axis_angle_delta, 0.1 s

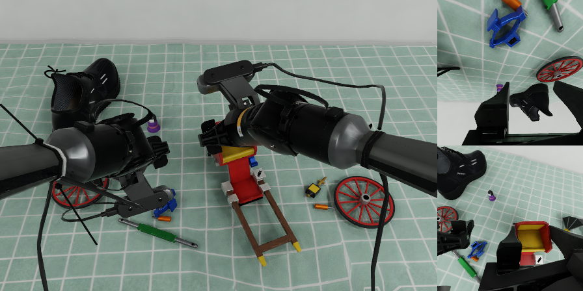R 428 24 110, 60 23 -77, 35 -94 0, 72. L 381 214 70, 49 24 -84, -39 92 4, 83. Camera 12 52 577, 63 -1 -77, -1 -100 1

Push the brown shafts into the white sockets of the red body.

right position: 0.2 -0.3 -0.1; rotation: -0.93 -0.08 -0.37 0.6; gripper: 3.2
left position: 0.0 0.0 0.0; gripper: 8.2
